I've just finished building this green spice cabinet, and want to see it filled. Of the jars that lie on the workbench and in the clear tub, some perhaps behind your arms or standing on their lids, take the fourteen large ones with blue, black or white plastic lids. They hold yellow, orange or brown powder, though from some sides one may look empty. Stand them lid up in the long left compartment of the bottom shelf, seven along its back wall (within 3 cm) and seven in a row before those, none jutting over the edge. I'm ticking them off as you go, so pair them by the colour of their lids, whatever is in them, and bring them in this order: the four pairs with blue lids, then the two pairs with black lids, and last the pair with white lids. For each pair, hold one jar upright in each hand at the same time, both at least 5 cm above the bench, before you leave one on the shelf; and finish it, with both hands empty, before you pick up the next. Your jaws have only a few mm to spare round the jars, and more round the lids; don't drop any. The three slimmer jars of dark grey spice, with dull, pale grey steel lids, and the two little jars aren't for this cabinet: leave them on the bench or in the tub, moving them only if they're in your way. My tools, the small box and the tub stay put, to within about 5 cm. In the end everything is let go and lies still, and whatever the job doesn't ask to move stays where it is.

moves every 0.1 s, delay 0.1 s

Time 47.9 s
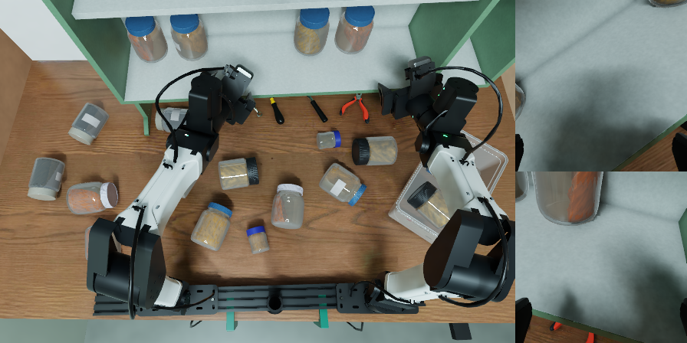C569 R583671373475542587593485534091 L482668370521547586579543457091

R523508472491490492500 L539516469493518515500
R523507473491490492500 L538512471494518515500
R523508473491490492500 L538513471494518515500
R524510474491490492500 L538515471493518515500
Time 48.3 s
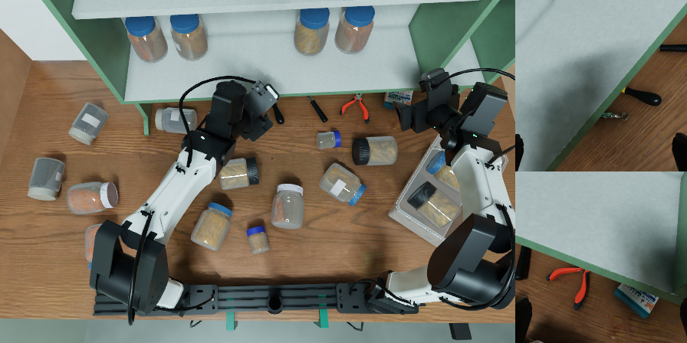C569 R592675364472555579589484543091 L494671362528558577562550440091

R524513474490490492500 L537520471492518516500
R525517475490490493500 L537525472492518516500
R526523476489490494500 L536530473491518517500
R526527476487490494500 L535532472491518517500
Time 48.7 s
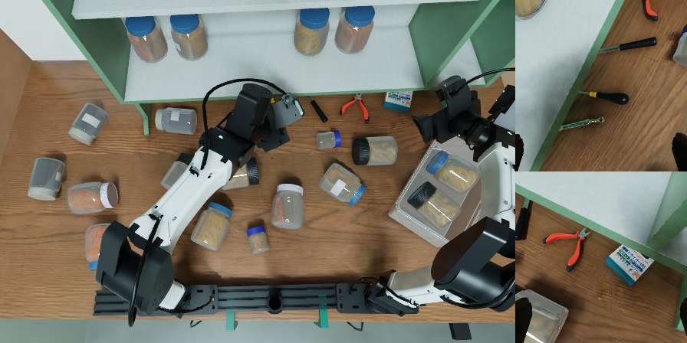C569 R601675357472564572585482549091 L504671356533564569545554429091

R526527476487489494500 L535531472491517517500
R526525476488489494500 L534530472492517517500
R527525476488489494500 L534530472492517518500
R528526475487490494500 L532531472492517518500
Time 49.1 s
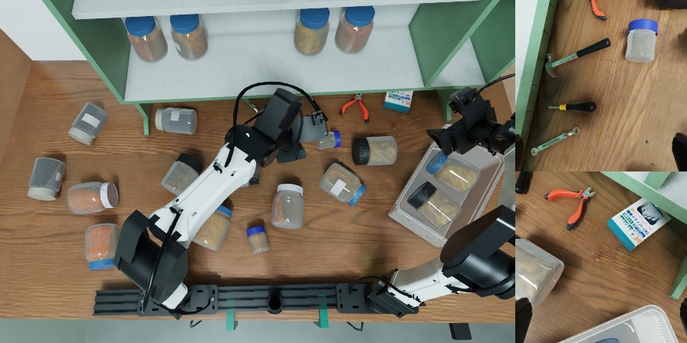C569 R612680348471576558579485559091 L518676347535576555519552417091

R528527474486490494500 L531531472493517518500
R529528473486490494500 L530531472493517518500
R529528473485490494500 L529531472493517519500
R529528472484490494500 L529531473493518519500
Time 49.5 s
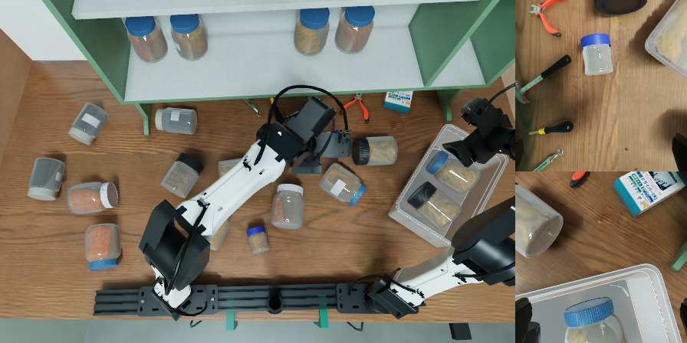C569 R622684340471584546573488568091 L530681340532584543494547412091

R528529472483489494500 L528532473494519519500
R528529472483489494500 L527532472494519519500
R524529473483490495500 L525533472494519519500
R521528474484490496500 L524532474495519519500
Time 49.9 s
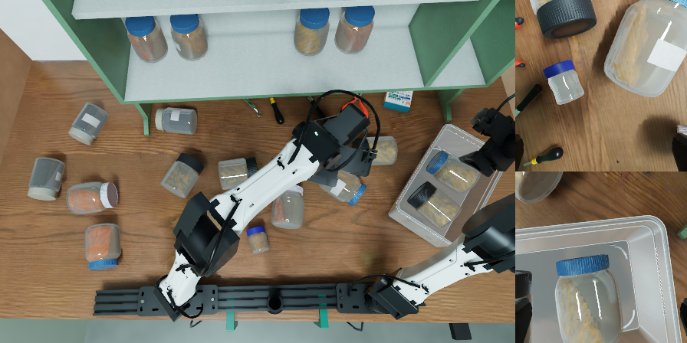C569 R633688334475591532565491576091 L541686333525591532469539413091

R517526477484491497500 L519531478496518517500
R514524478485492498500 L515531481496516516500
R510524480485493499500 L509529483496515515500
R507524482486494500500 L507527485497514514500
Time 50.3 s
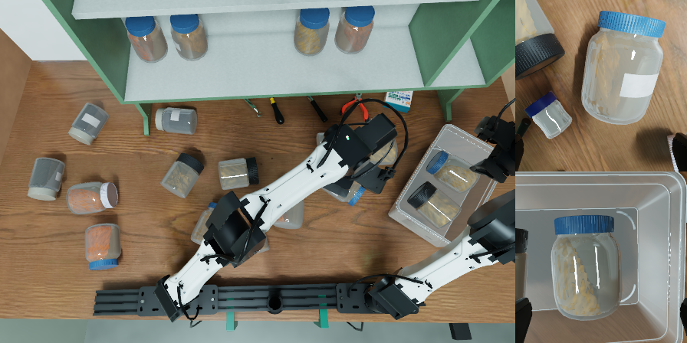C569 R640691329479596519558496582091 L550690327518595524449530419091

R503524485489496501500 L503527488497510512500
R499524487491498502500 L501527491498507510500
R495523489493499504500 L497527493498504508500
R492524489493500505500 L495527494498502508500
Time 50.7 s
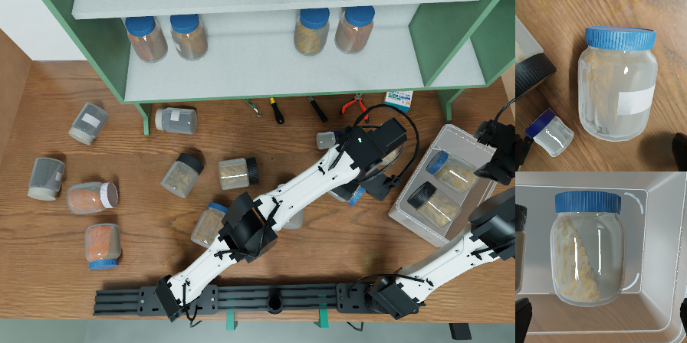C569 R643693328483598514554498584091 L553693326515596522440526424091

R490526489493500506500 L494528493497501508500
R489526489493500506500 L492531492496501509500
R488525489493500506500 L493534492496501509500
R488525489493500506500 L492535492496501509500
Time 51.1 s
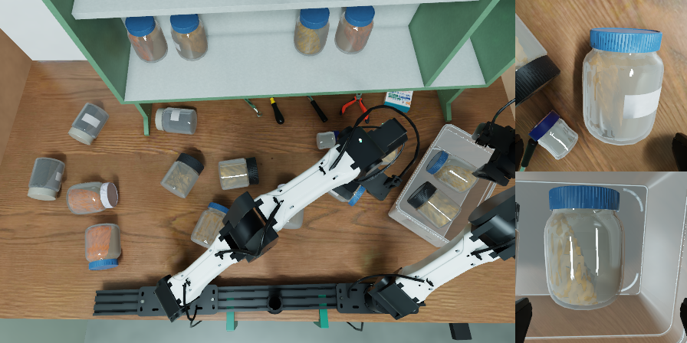C569 R643696328483598514554498584091 L555694327516596523440528425091

R489522489493500506500 L491534491496501509500
R489519488493500506500 L489532490496500509500
R489517488493500506500 L489528490496500509500
R489517489493500506500 L489525489496500509500
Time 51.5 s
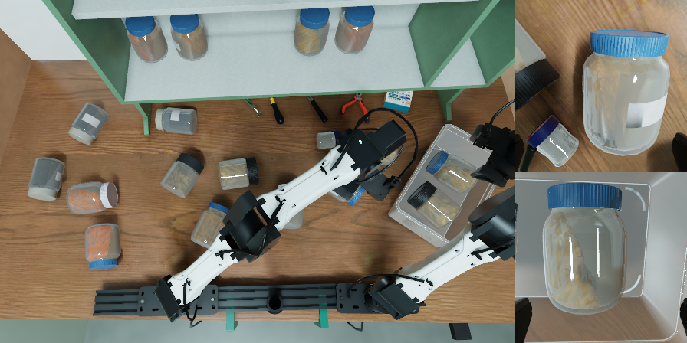C569 R643698328483598513554498584091 L555697328516596523439528426091

R489517489493500506500 L489522490496500508500
R489517489493500506500 L489522490496500508500
R491516491494500505500 L491519491497500507500
R493512493496500504500 L495512493498500505500
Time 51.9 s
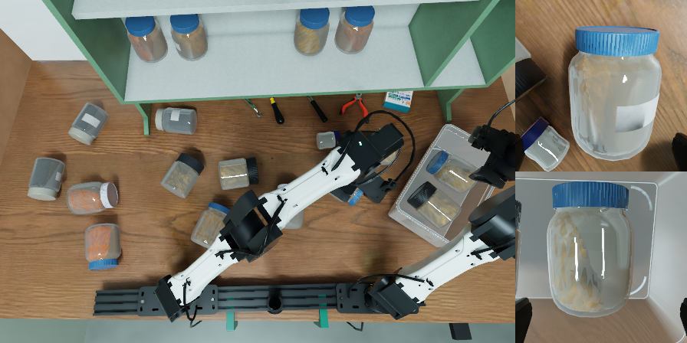C569 R642699327481598511554501584092 L553700326513597521438524425091

R496507496497500503500 L497508496499500503500
R498502498 L498506499
L499503500
R501498502
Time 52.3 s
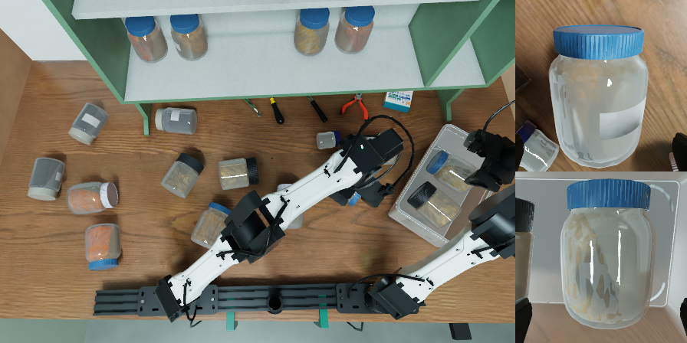C569 R640702325478597507554506584092 L552702325509598520437521425091

R501498502
R501498502
R501498501
R501498501
R501498501
R501498501
R501498501
R500503504503501499500 L502508504
R499508507504501498500 L503516506499499498500
R493523507503501500500 L502527507
R487532504501502503500 L500536506497499501500
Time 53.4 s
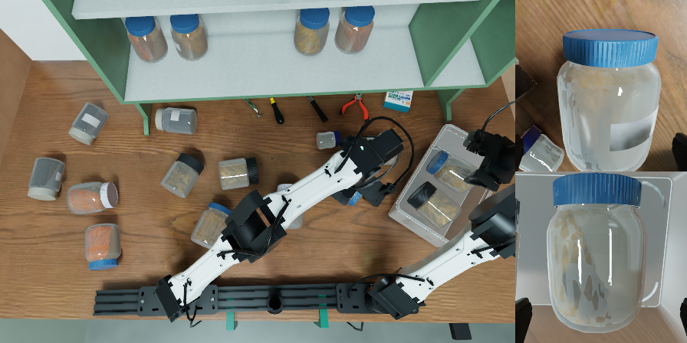C569 R642705326480598510554503584092 L554705326512597521437524426091

R484534504500502504500 L498537506497499501500
R483534504499501504500 L497535506497499501500
R484530503499501504500 L497527505
R486528504499501504500 L498522504
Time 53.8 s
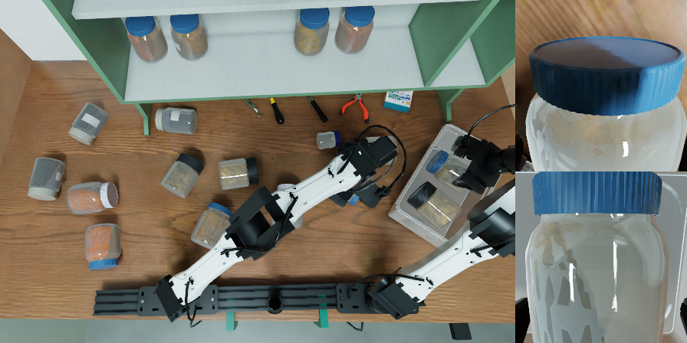C569 R639715328480598510555502584092 L555716328511597521437523425091

R489521502499501504500 L497513503
R490514500499501504500 L496507501
R491509499500501503500 L496503501
R492508499500501503500 L497502501
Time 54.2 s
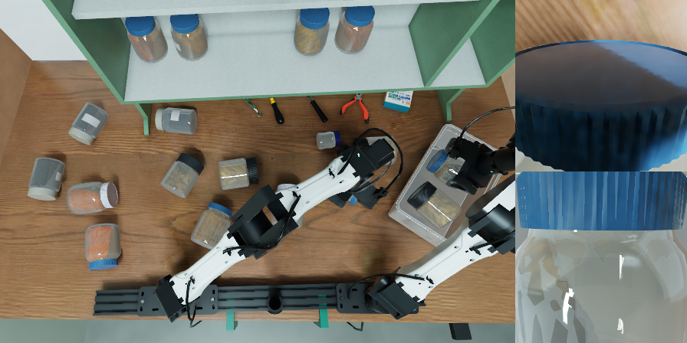C569 R638719329480597510555503584092 L556721328510597520437522425091

R491506498499501503500 L497501502498500500477
R492505499500501503500 L497501502498500500477
R493504500 L498501502499500499484
R496502500 L498501502499500499484
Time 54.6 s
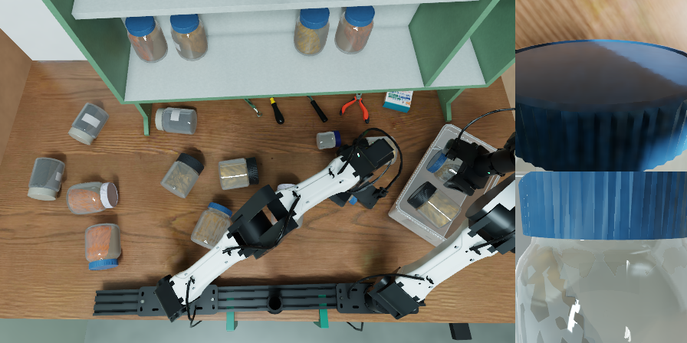C569 R637720328479597510555504583092 L555721328510597520438522425084

R498500501500500501476 L499487501500500498484
R499500500500500500476 L502472500501501497490
R500500500500500500484 L498460502502497495490
R499500499499500500484 L495448504504492491490
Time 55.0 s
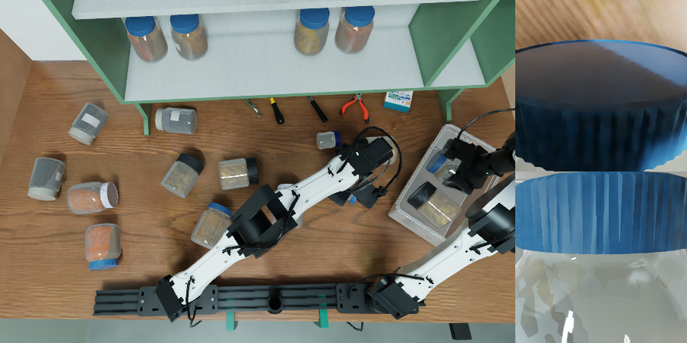C569 R636721329478597511556504583085 L554721328510598519438521424084

R501487501500500499484 L493439510508487485490
R505473504502499497490 L492429515511483480490
R507462503504501497490 L492424518513480477490
R513451506508503495490 L489427518513479477490
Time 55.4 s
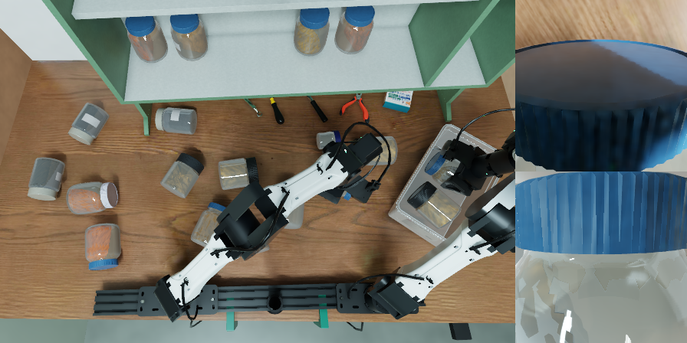C569 R635720327475597508555508583085 L549715330515596523449527418084

R512445507513506496490 L485437516512479478490
R509438506518508497490 L482446514511480480490
R507432507522510499490 L479451514511480481490
R505433503523511501490 L479451515512479481490
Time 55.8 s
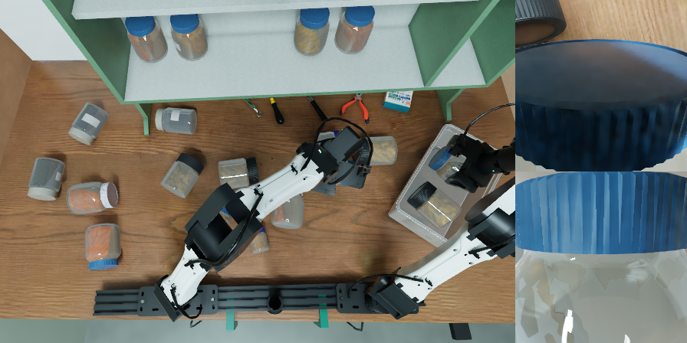C569 R634712328475596514558503581085 L543707334527590534473541413084

R500440504523512503490 L478450516512479480490
R495444506523512505490 L476449517513479480490
R489446509523512507490 L475450517513479480490
R486446511524512507490 L473452516513478480490
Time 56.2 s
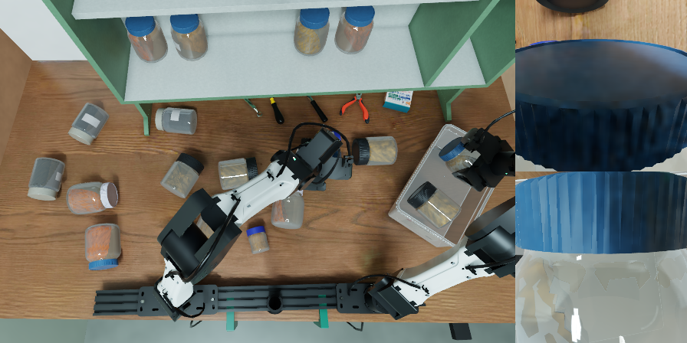C569 R633700329474591534567492574085 L534703338533582546497550413084

R482448514525513508490 L473452516514478480490
R478449515524513509490 L472452517514478479490
R474452516524512510490 L471452518514477479490
R471455517523512511490 L469453518514477479490
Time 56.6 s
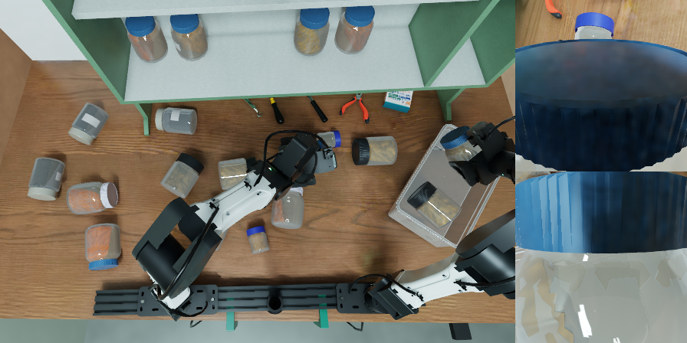C569 R627692333475580555577482561085 L525700341536572560523555420084

R466457519523510512490 L468454517515477479490
R463457519523510514490 L468454516515477478490
R464460518522510514490 L467455515515477478490
R464463516521509515490 L466455515515477478490
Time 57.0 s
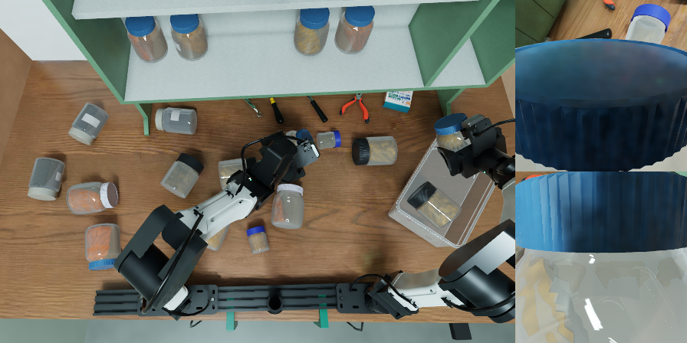C569 R620687340478566571584476549085 L516697344534561572545556431084

R466469515519508515490 L466456515515477478490
R469473513518508515490 L466456515515478478490
R472475512517508514490 L465456514515478478490
R474476512517509513490 L465455513515478478490
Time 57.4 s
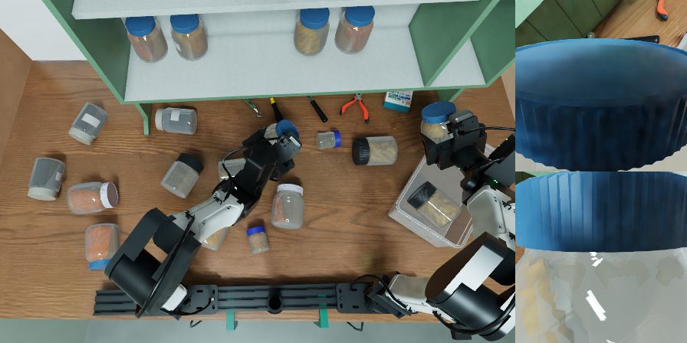C569 R606683348478545586590476536085 L505694348528546584570551449084

R478477512517510512490 L465454513516477477490
R481478512517511512490 L466453512516477477490
R484478511517512512490 L466453511516477477490
R487479513517512513490 L465455510516477477490
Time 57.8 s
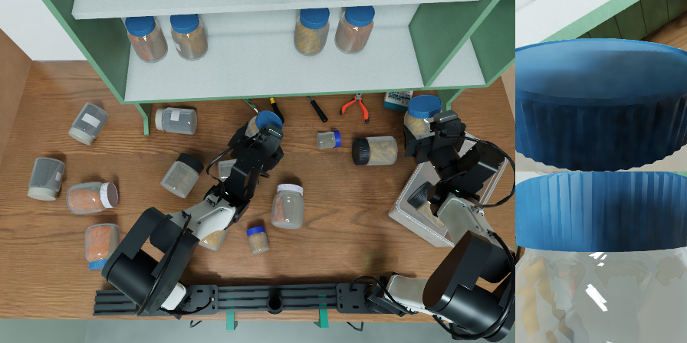C569 R595680353479526594594480527085 L496690352518532593586541470084

R490481514517513514490 L466454510516478477490
R492484514517514514490 L467455509516478477490
R495477513517515514490 L469453509515478477490
R499470512518515514490 L471451508515478478490
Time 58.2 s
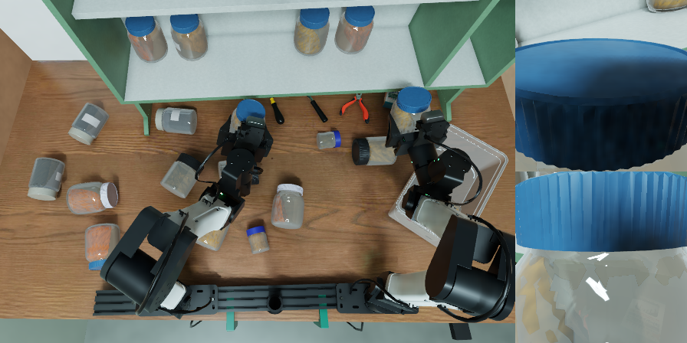C569 R586676358482505598597486519085 L488682356504518598596525491084

R507459511515514511490 L477443508514481481490
R511454509512512508490 L484431510514485483490
R515451507510510504490 L490428509513490487490
R514438506512508501490 L493424505514493489490
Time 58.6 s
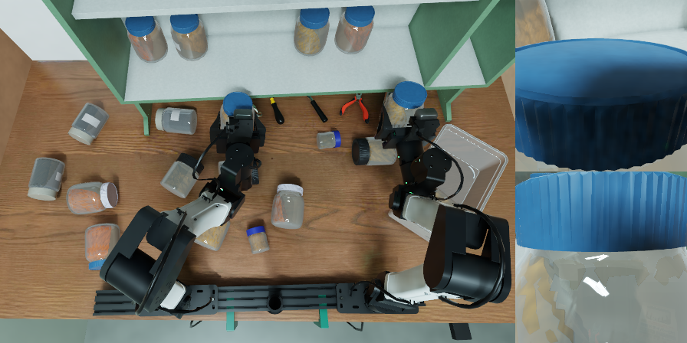C569 R583675361489500599599497511085 L483678358491516598599516506084

R512437504514506498490 L495431502514495490490
R509441502515505497490 L496441500513496491490
R508451501513505498490 L496450499512496492490
R508456501512505498490 L496453499511496492490
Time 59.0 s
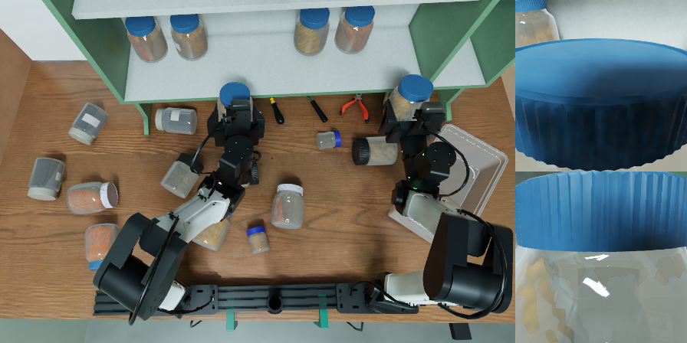C569 R584670362492499600600498508085 L482672359490514599599513508084

R508456501512504498490 L497453498511496492490
R508455501512504497490 L497453499511496492490
R506461500511504498490 L498457498511497493490
R505474500507503499490 L499472498507498496490
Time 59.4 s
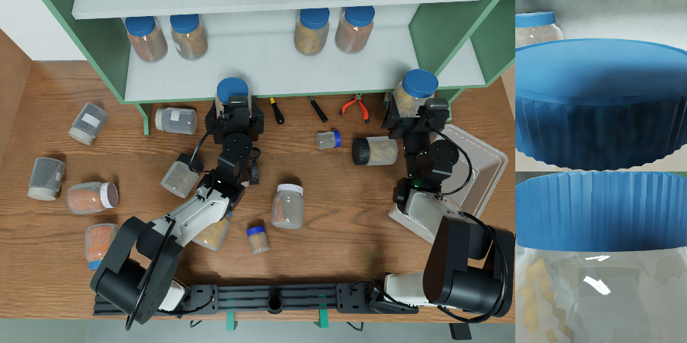C569 R585664363494493600600497506085 L482665360488509599599508511084

R503490500503502499490 L501490498503499499490
L502501500
R501502500 L502503500
L503503500
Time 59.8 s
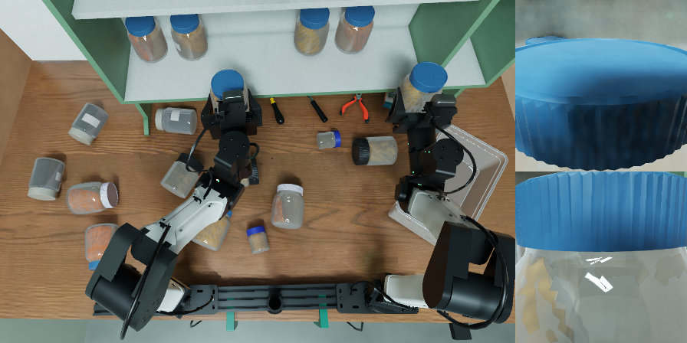C569 R586659363496489599600496503085 L481659360485504599599505515084

L503503500
L503503500
R500502500 L503504500
R500502500 L502504500
R500502500 L502504501
R500502500 L501504501
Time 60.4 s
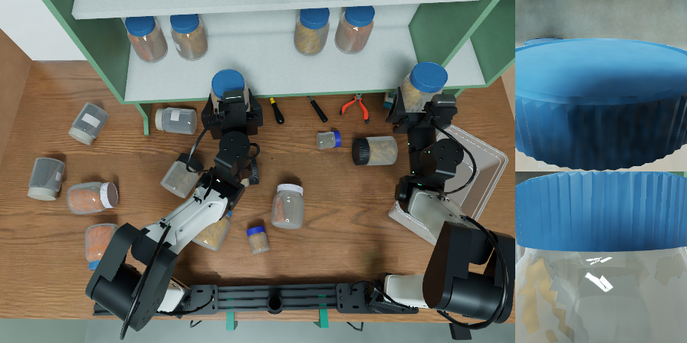C569 R586659363496489599600496503085 L481659360486504599599504514084

R500502500 L501504501
R499502509 L500504509499502501490
R498502518 L499504517
R498502531 L499502529500505501490
R497504539498500501490 L495496537501507501490
R497504543 L495493542502507500490
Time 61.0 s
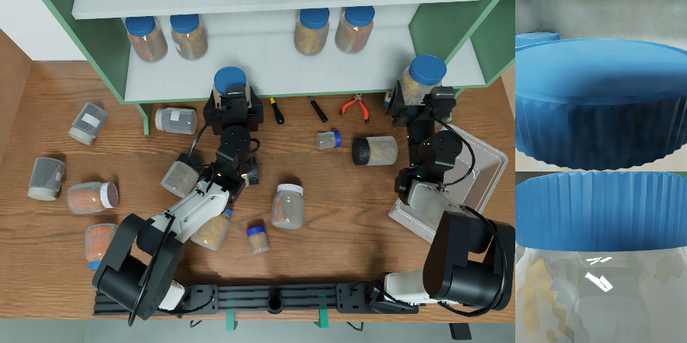C569 R586658369495488599600496504085 L481661365488505599599506512084

R498505544 L498493543502506500490
R499505544 L501495542501505500490
R499505544 L501496542501504500490
R498505544 L499496542
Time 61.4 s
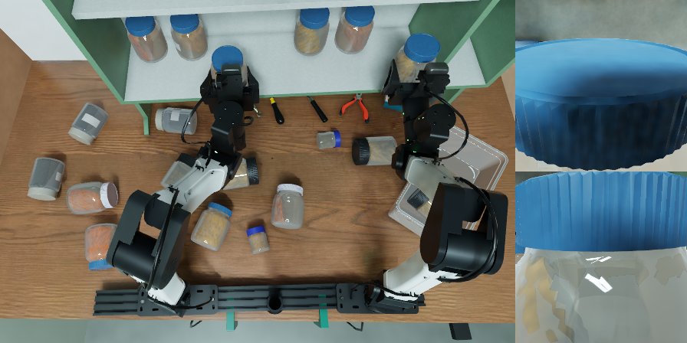C569 R585658383495488599600496504085 L480661379491504600600505509084

R498505544 L497496543
R497505544 L496496542
R497505544 L495495542
R497506542499501500490 L495495538
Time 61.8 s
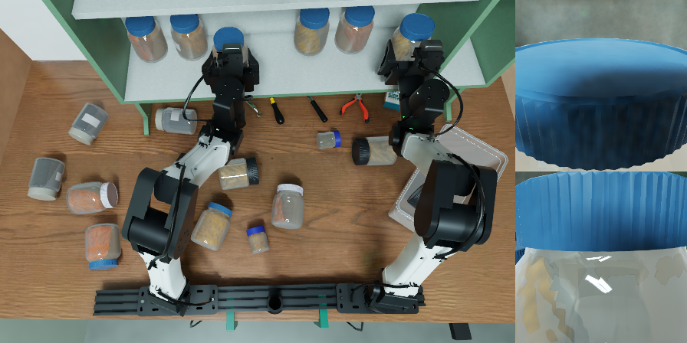C569 R585658398495489599600496504085 L480661393492505600600505508084

R497506540 L495496535
R498508534 L495498530
R498510529 L496499526
R498511524 L495501522
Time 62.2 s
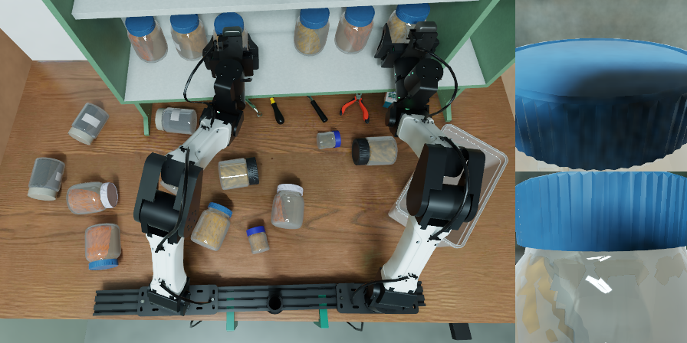C569 R585658410496488599600496504085 L480662404493504600600505507084

R498512521 L495501519
R497512518 L494501516
R497513515 L493501513
R497512513 L493501511
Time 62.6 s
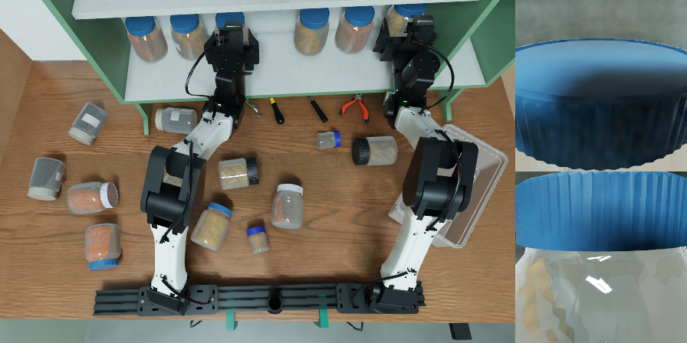C569 R586660416496488599600496504085 L480664409493504600600505507084

R498513511 L493501511
R498513510 L494501510
R498514510 L494502510
R498514510 L494502509
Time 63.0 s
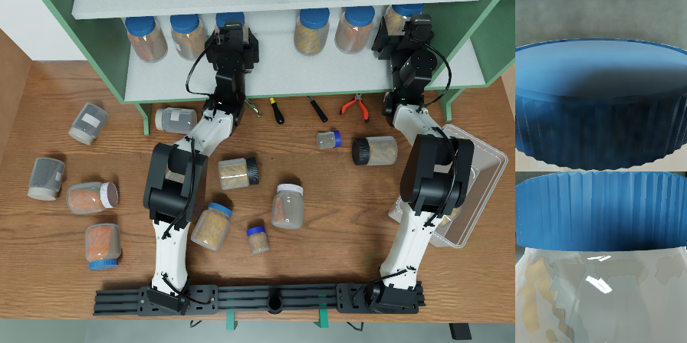C569 R585662418496488599600496504085 L480665411493504600600505507084

R498514510 L493502509
R498512508 L493499507
R498509505 L493497506
R498507504 L493496505
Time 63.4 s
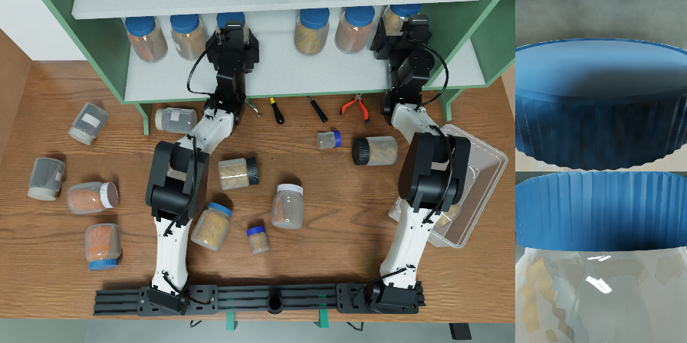C569 R585664420496488599600496504085 L480667412493505600600505506084

R498506504 L493496504
R498506504 L493496504
R498506504 L493496504
R498507503 L494497503
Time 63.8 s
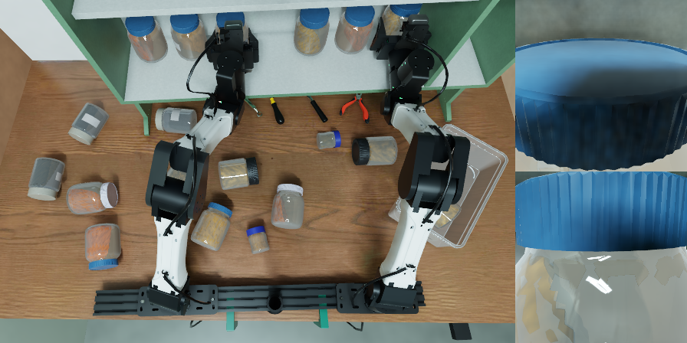C569 R585664420496489599600496504085 L480667413493504600600505506084

R498506502 L497498502
R498504501
hold
hold
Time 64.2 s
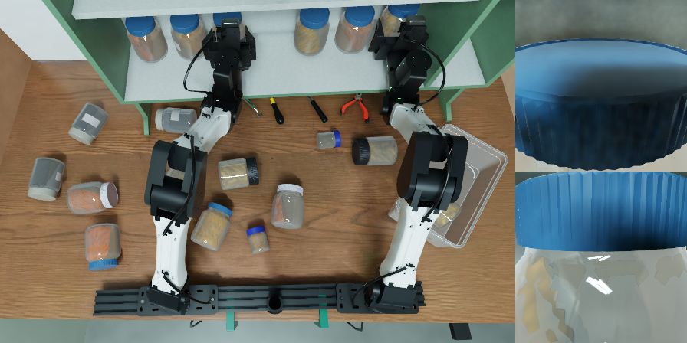C569 R585666421496490599600496503085 L478666414493504600600504507084

hold
hold
R500499500501499500514 L501500499500500500514
R500499500501499500508 L501500499500500500508
R501495491501500500506 L504498490500500500507
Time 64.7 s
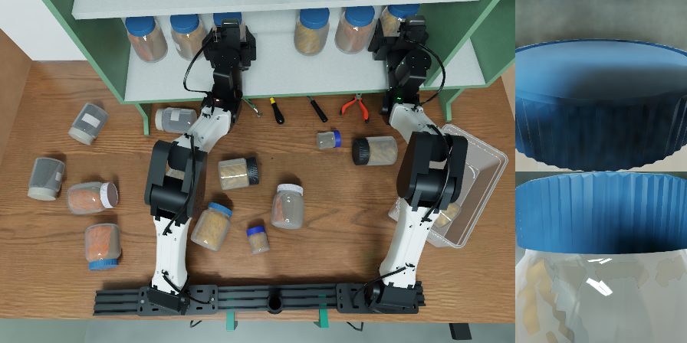C569 R585664421496488599600496503088 L478665414493503600600504507088

R503503481 L506503480
R505508469497500500500 L504507468497500501500
R507505460 L504505459497500502500
R499504456495500501500 L502503454497499499500
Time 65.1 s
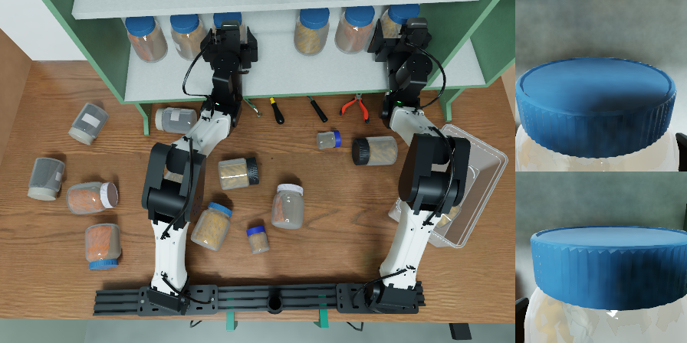C569 R584663416496486599600496503091 L479664409494501600600504506091

R494507455491500502500 L498505452495497497500
R489506455487501503500 L491508452493493491500
R486507456484502503500 L486510452493491486500
R479508459483502504500 L480512454493488482500
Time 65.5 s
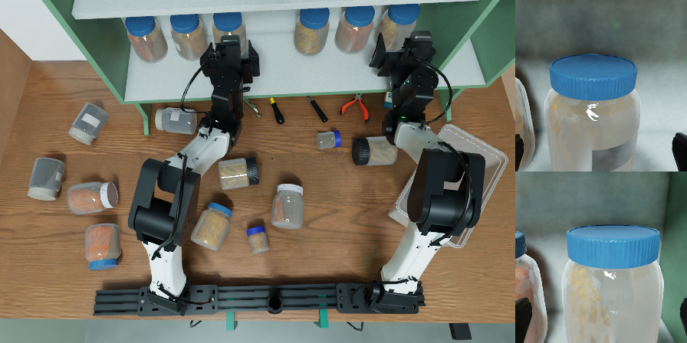C569 R583661404496491600600497503092 L480661397494502600600502505091

R475511461484502504500 L476516455493487479500
R474516463484503504500 L472519457494486477500
R476521464483504505500 L470520458494485476500
R475524465482505505500 L468521459495485475500
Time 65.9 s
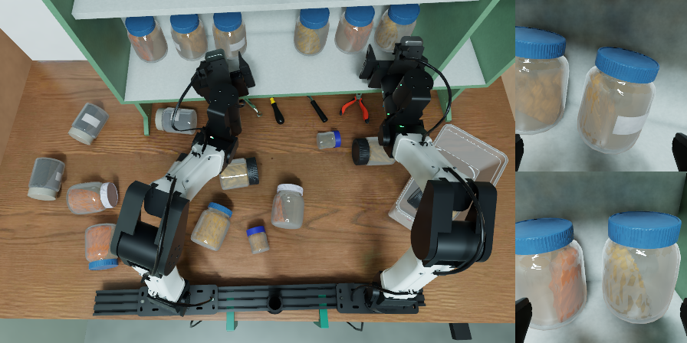C569 R573660391497509600600499503092 L475661383485509598597482517091

R475524465483505506500 L467521459496485475500
R475523465484505506500 L467522459497485475500
R476524466484505506500 L466524459497485475500
R476525466485505505500 L466525459497484476500
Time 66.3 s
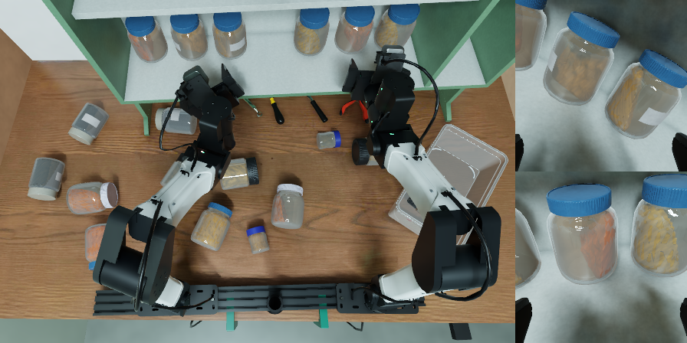C569 R563662383498524597600502502092 L468661374477515596589463527091

R476526466485505505500 L465526459497484476500
R475527466485506505500 L463526459497484476500
R476527466485506505500 L461526459498484476500
R476524467486506505500 L461526459499483477500
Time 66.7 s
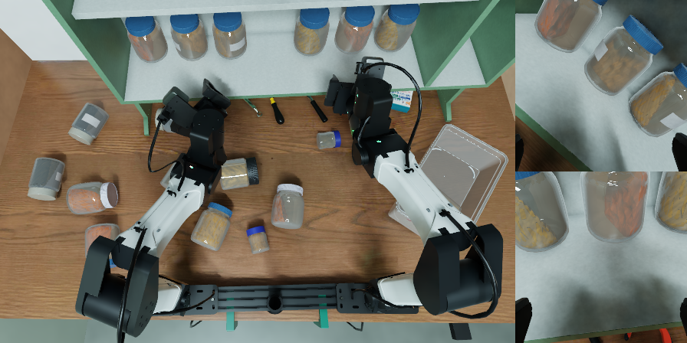C569 R550666372498540591600505500092 L460664362470524592572442539091

R477519468487506505500 L463527459499483477500
R476514470488507506500 L464529459498484477500
R475509472490507506500 L464529459498484477500
R475508472491507506500 L465529459499484477500
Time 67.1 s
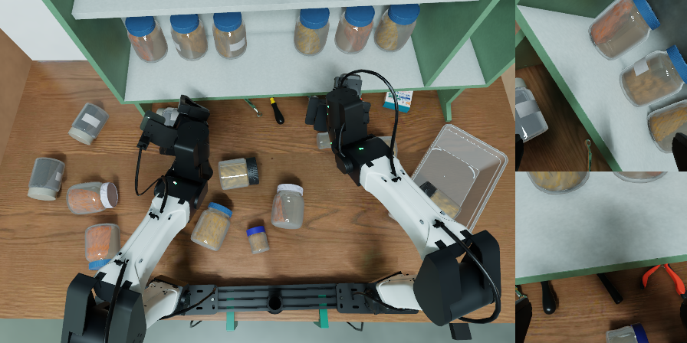C569 R539673361498556583600506498092 L451666351464532587551428547091

R476510472490507506500 L468530460499485477500
R476511472490507506500 L470532460498485477500
R475512473490507505500 L471533460498486477500
R474516473489507505500 L472533461498486477500
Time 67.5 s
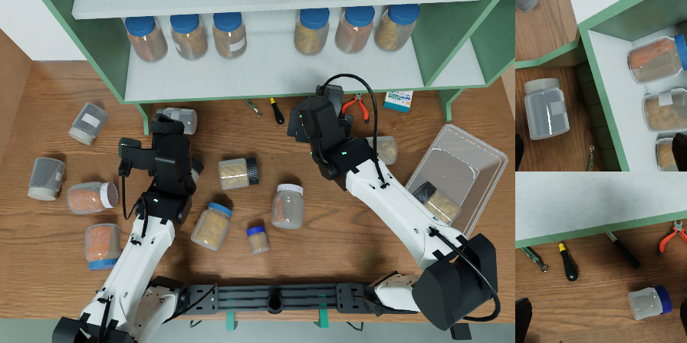C569 R529674352498565576599510495092 L441668340459540582526419553091

R474521474488507504500 L473534461498486477500
R474525474487507503500 L475534461498486476500
R474525473487507503500 L477535460498486476500
R474523473487507503500 L478535460498486476500
